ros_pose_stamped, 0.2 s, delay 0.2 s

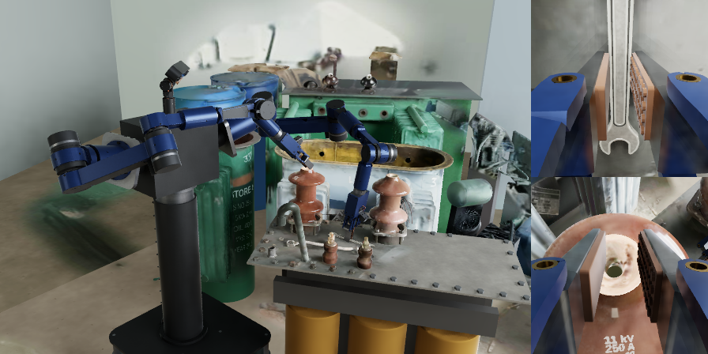R 325 323 258, 20 68 -71, 96 -28 0, 19. L 499 353 17, -16 -1 -99, 9 -100 0, 12. Base. Head 39 41. Camera 1396 -1056 844, -64 69 -34, 73 68 0
right_pose: {position: {x: 0.3247, y: 0.3227, z: 0.2583}, orientation: {x: -0.740, y: -0.553, z: -0.308, w: 0.229}}
right_gripper: {position: 0.0190}
left_pose: {position: {x: 0.4991, y: 0.3526, z: 0.0169}, orientation: {x: 0.996, y: 0.043, z: -0.081, w: 0.001}}
left_gripper: {position: 0.0118}
base: {forward: 0.0000, left: 0.0000, turn_left: 0.000}
head: {pan: 0.678, tilt: 0.721}

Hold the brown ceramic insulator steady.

right_pose: {position: {x: 0.3251, y: 0.3235, z: 0.2576}, orientation: {x: -0.739, y: -0.553, z: -0.309, w: 0.229}}
right_gripper: {position: 0.0192}
left_pose: {position: {x: 0.4982, y: 0.3523, z: 0.0208}, orientation: {x: 0.995, y: 0.047, z: -0.082, w: 0.002}}
left_gripper: {position: 0.0000}
